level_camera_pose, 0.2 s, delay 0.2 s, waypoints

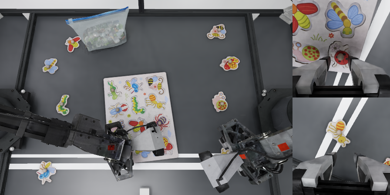R 230 615 27, 2 100 2, -46 -1 89, 31. L -84 679 33, -5 100 1, 26 2 -97, 31. Camera 704, -1 96 29, 100 1 0
R557654257502600502454499589031 L479670258495600501526502403031

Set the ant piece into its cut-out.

R555666248501600502420499560031 L457657278496600501515502401032
